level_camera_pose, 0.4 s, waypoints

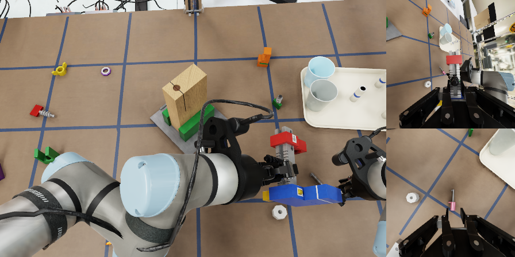R 337 742 165, -10 99 14, 82 0 57, 33. L 152 545 152, 74 63 23, 66 -75 -6, 27. Camera 809, -4 91 41, 100 4 0
R584686291490599514582500557033 L538636288574563523566425494027

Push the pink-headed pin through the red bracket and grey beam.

R583698292491599514582499557034 L538636288574563523566425494000
